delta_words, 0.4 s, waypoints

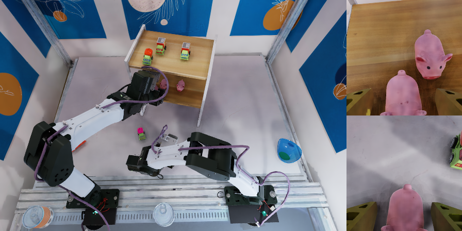R -22 834 309, 32 67 66, 90 -1 -43, 51. L -88 663 507, 24 63 74, 95 2 -33, 57. Camera 850, -1 87 50, 100 1 0

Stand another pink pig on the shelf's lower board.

R near 1 tipaway 0 close 18 L right 0 tipaway 0 open 1
